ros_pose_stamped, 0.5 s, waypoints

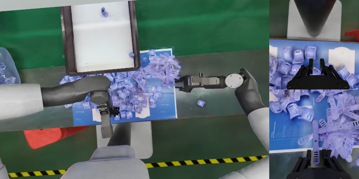R 316 -348 16, 3 71 -70, 100 -4 0, 25. L 183 12 61, -50 -1 -87, -3 100 0, 16. Camera 305 -104 774, 0 -1 -100, -8 -100 1
right_pose: {position: {x: 0.3163, y: -0.3478, z: 0.0155}, orientation: {x: -0.666, y: -0.640, z: -0.279, w: 0.264}}
right_gripper: {position: 0.0254}
left_pose: {position: {x: 0.1831, y: 0.0121, z: 0.0608}, orientation: {x: 0.016, y: -0.966, z: 0.003, w: 0.257}}
left_gripper: {position: 0.0161}

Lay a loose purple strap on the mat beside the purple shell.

right_pose: {position: {x: 0.3163, y: -0.3478, z: 0.0135}, orientation: {x: -0.668, y: -0.639, z: -0.276, w: 0.264}}
right_gripper: {position: 0.0071}
left_pose: {position: {x: 0.1710, y: 0.0110, z: 0.0528}, orientation: {x: -0.005, y: -0.966, z: -0.003, w: 0.257}}
left_gripper: {position: 0.0179}
